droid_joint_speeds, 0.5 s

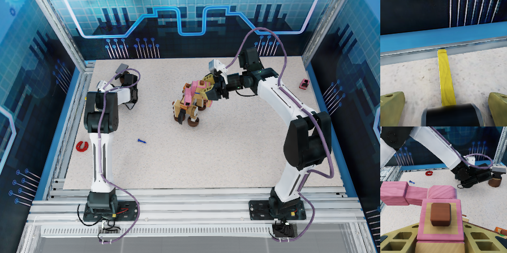R joints 16 103 87 -30 -65 -40, 369 -37 263, 1 95 -30, 100 -3 -7, 31. L joints -4 143 97 -21 -68 -64, 509 432 19, 21 92 -34, 98 -22 0, 81. Camera -165 -2 933, 49 1 -87, -1 -100 -2

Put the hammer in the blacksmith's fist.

[0.00, 0.00, 0.00, 0.00, 0.00, 0.00, 0.81, 0.00, 0.00, 0.01, -0.01, 0.00, 0.00, 0.56]
